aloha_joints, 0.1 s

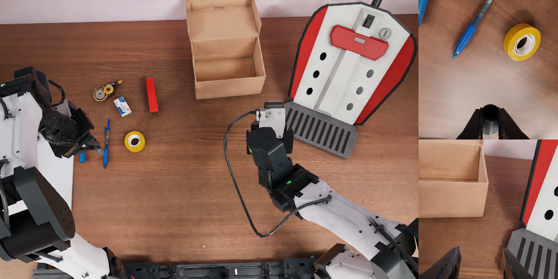R joints 35 80 33 13 36 14, 351 -122 147, 89 -9 -45, -4 -99 11, 33. L joints 18 104 83 -77 18 -16, 304 296 129, -2 -34 -94, 58 -77 26, 13. Camera 18 25 913, 35 -1 -94, -3 -100 0
[0.314, 1.814, 1.444, -1.337, 0.316, -0.274, 0.13, 0.607, 1.391, 0.580, 0.219, 0.630, 0.243, 0.35]

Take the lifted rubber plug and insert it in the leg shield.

[0.223, 1.807, 1.473, -1.311, 0.365, -0.263, 0.04, 0.754, 1.424, 0.604, 0.243, 0.757, 0.318, 0.37]
